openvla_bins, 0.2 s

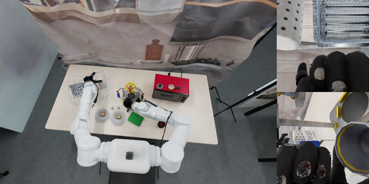R -83 81 1303, 16 -12 98, 96 26 -12, 70, tips -37 -100 198, -25 -204 197, -4 -127 90, 6 -125 86, 10 -126 69. L -421 -112 1359, 37 11 92, -65 -67 34, 88, tips -74 100 184, -66 216 184, -11 134 94, -1 132 79, 10 126 67. Camera 1305, 1 -46 -89

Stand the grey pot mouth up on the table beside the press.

128 130 133 129 129 126 81 128 128 128 128 128 128 128 128 128 128 128 128 128 128 128 128 128 128 128 128 128 251 128 128 128 128 128 128 128 128 128 128 128 128 128 128 128
